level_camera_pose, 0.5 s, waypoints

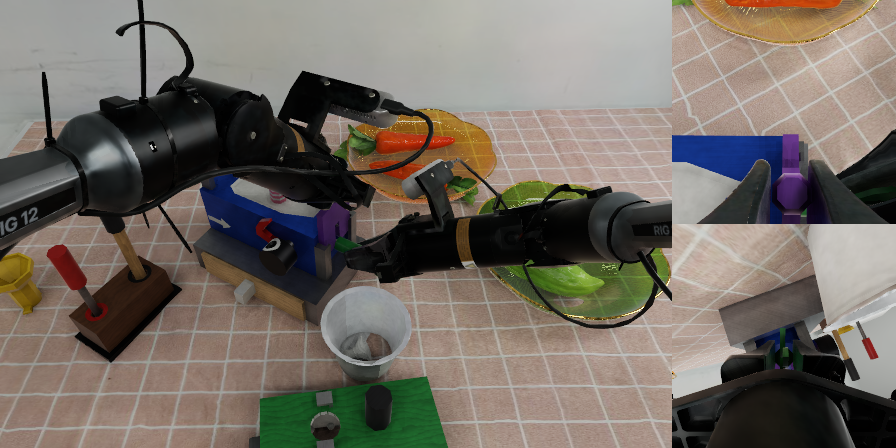R 16 453 392, -83 46 30, -48 -36 -80, 16. L -14 359 412, 34 76 55, 86 -1 -52, 15. Camera 529, -2 71 70, 100 3 0
R504613348417546530452464420016 L496590353534576555586499448015

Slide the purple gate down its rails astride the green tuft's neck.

R504613348416546530452464420000 L497593353534577555586499448000
